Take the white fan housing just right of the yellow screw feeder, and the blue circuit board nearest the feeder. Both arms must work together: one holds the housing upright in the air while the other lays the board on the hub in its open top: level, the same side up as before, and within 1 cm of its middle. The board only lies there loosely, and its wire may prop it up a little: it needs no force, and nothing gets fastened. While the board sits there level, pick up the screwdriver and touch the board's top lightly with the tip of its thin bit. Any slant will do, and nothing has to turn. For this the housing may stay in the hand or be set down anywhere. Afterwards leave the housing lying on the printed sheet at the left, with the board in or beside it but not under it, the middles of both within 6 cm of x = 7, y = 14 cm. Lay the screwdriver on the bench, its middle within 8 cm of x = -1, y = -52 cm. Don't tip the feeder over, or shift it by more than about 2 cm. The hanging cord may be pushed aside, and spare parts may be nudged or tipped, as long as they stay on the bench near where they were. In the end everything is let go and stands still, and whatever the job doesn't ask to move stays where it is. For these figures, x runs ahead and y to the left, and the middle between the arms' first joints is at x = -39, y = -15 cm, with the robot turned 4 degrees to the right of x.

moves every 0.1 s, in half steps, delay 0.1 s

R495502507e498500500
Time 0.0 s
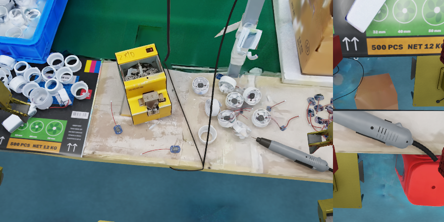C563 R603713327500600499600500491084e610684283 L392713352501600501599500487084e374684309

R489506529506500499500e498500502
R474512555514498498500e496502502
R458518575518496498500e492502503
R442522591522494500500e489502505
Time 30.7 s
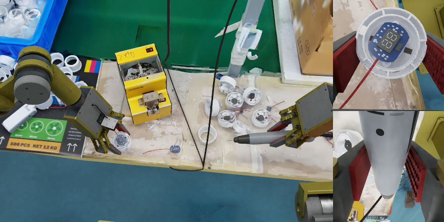C563 R562711339460591493502493400030e595680290 L467723338539591485465500406051e373675318

R369454512496490482490e450440556
R369458502498492478490e445434552
R379462493499496474490e443428549
R390466488503498470490e440424543
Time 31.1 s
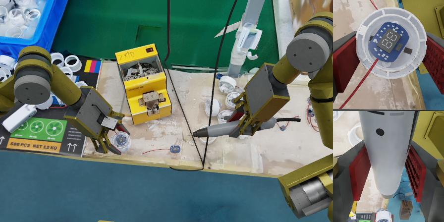C563 R534702340476596489504489401030e584666301 L467723338539591485465500406051e373675318

R404472484509500469490e439422535
R420476483513504468490e441424527
R438484485515506468490e442428519
R453488489515508472490e447434512
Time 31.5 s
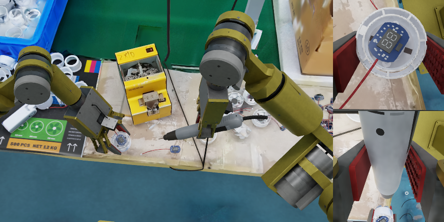C563 R517697337499600497498497400030e572651307 L467723338539591485465500406051e373675318

R465492492515510476490e454444507
R475492497516508480490e462454502
R486494500513506487490e472466501
R492496501507504491490e484480500
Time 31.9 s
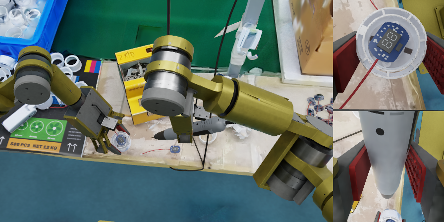C563 R511695336514599508492509401030e564641309 L467723338539591485465500406051e373675318

Re494492499
hold
hold
hold
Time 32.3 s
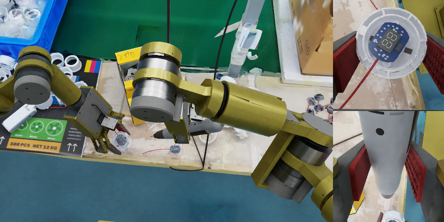C563 R510695336516598509492510401030e562639309 L467723338539591485465500406051e376674319

hold
L528500501e517492508
L589500502e557472526
L627502502e585454537
L599500501e567458527
L540498502e529482511
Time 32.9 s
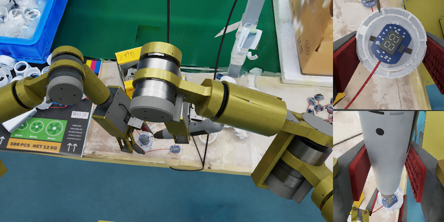C563 R510695336516598509492510401030e562639309 L488723338539591485465500406051e385669323

L506500499
hold
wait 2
R504504498
R506506495
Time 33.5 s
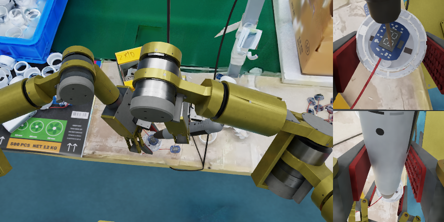C563 R510695336515598509492510401030e562639309 L489723338540591485465500406051e388667324

R506506497
R504504498
R504504498
R504504498e500516496
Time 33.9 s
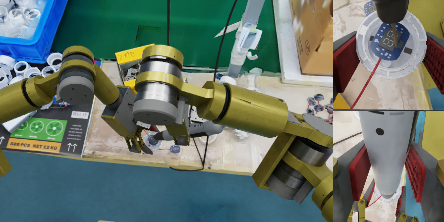C563 R511696335515598509492510401030e563640309 L489723338540591485465500406051e388667324

R502506498e498518496
R500506498
R502504500
R500504500
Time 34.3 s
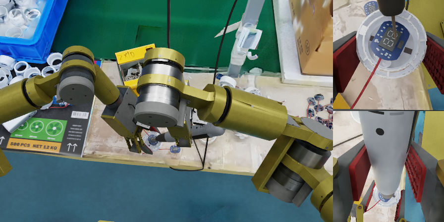C563 R512697334516598508492510401030e563642308 L489723338540591485465500406051e388667324

R500504500
R500504500
R500504500
R502506500
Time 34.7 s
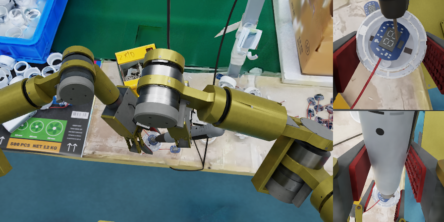C563 R511698334516598508492510401030e563643308 L489723338540591485465500406051e388667324

R500506500e498514496
R500504500e496514496
R500506498
hold
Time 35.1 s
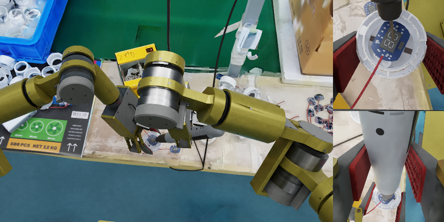C563 R512699335516598509491510401030e562645308 L489723338539591485465500406051e388667324

hold
hold
hold
R502492500
R504484500
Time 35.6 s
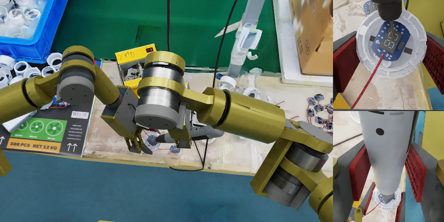C563 R512699334516598508491510401030e563645308 L489723338539591485465500406051e388667324

R504482500
R504482500
R504482500
R504482502
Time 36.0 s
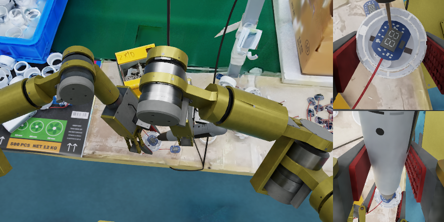C563 R513695335516598509491510401030e563643308 L489723338539591485465500406051e388667324

R502490502
hold
hold
hold
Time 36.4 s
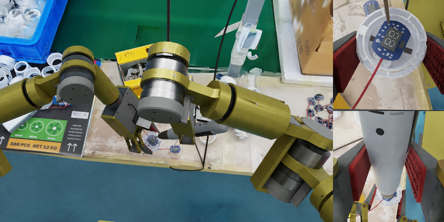C563 R513694335516598509491510401030e563642308 L489723338539591485465500406051e386668323

L486500504e487508495
L451504511496498496490e462522486
L405508518493498495490e430540471
L362514523493498495490e409548458
L330516525496496496490e393548443
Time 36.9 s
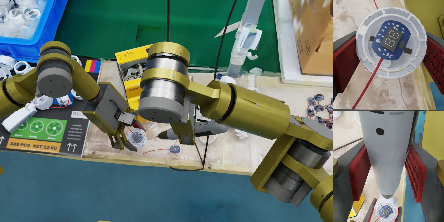C563 R513694335516598509491510401030e563642308 L470724342542589482465498406051e375674318

L309518517e390542434
L306516507502498502490e394532429
L325512499507500505490e410520433
L358506493507500505490e432512445
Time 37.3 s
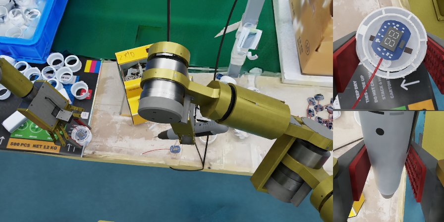C563 R513694335516598509491510401030e563642308 L429727344541590484465499406051e355681306

L415500495e460504466
L470502497e485500490
L496502500
L500500500
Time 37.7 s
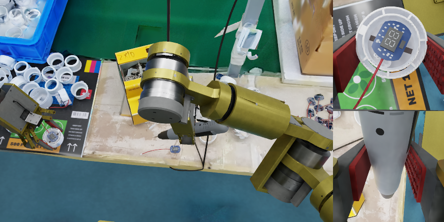C563 R513694335516598509491510401030e563643308 L418728343540590485466500406051e348682300

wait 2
R500502498498498502490e504506500
R506510497493496507490e514516500
R512520497487494511490e526530499
R520528496482492518490e538546496
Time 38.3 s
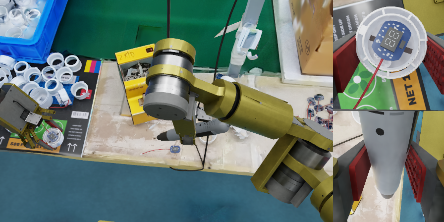C563 R514695334511599504494505400030e566646308 L418728343540590485465500406051e348682300

R528532495479490525490e547558491
R536538498477490529490e557566486
R546542501477490533490e562572477
R559544502482492536490e567578468
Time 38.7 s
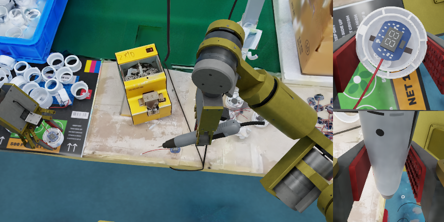C563 R521703334490599488505488401030e577659305 L418728343540590485465500406051e348682300

R571548504488494536490e570580460
R583552505492496535490e571578450
R593552504498500534490e568574444
R603552503501504530490e566568438
